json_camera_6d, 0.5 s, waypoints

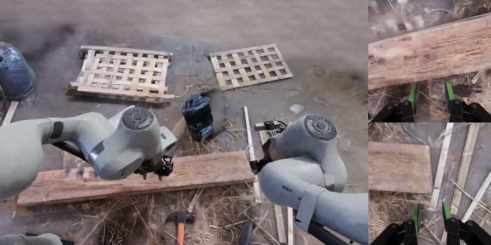R 260 156 838, -8 42 90, 98 -14 16, 40. L -104 177 839, -1 54 84, 100 7 -4, 47. Camera 950, 0 -47 -88
{"right": {"position": [0.260, 0.156, 0.838], "rotation": [-0.197, -0.894, 0.403, 0.977, -0.145, 0.157], "gripper": 0.040}, "left": {"position": [-0.104, 0.177, 0.839], "rotation": [0.082, -0.837, 0.541, 0.997, 0.072, -0.038], "gripper": 0.047}}

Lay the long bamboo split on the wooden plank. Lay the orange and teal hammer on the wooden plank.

{"right": {"position": [0.383, 0.205, 0.845], "rotation": [0.150, -0.877, 0.457, 0.989, 0.136, -0.064], "gripper": 0.040}, "left": {"position": [-0.023, 0.313, 0.779], "rotation": [0.060, -0.814, 0.577, 0.998, 0.053, -0.030], "gripper": 0.047}}
